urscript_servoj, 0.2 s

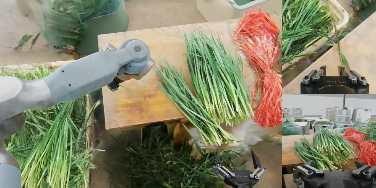R joints -97 78 34 128 9 -15 -4, 416 -213 113, 95 15 -29, 16 -99 2, 104. L joints -17 -61 58 -71 -150 -26 -87, 592 229 38, 14 32 -94, 93 -36 2, 31. Camera 125 20 913, 46 10 -88, 21 -98 0
servoj([-1.6986, 1.3547, 0.5874, 2.2415, 0.1592, -0.2577, -0.0619]) # right
rq_move(0) # right
servoj([-0.2909, -1.0686, 1.0115, -1.2466, -2.6142, -0.4463, -1.5222]) # left
rq_move(180) # left

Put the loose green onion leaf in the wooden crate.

servoj([-0.2990, -1.2039, 1.0150, -1.0622, -2.6364, -0.4655, -1.5241]) # left
rq_move(179) # left
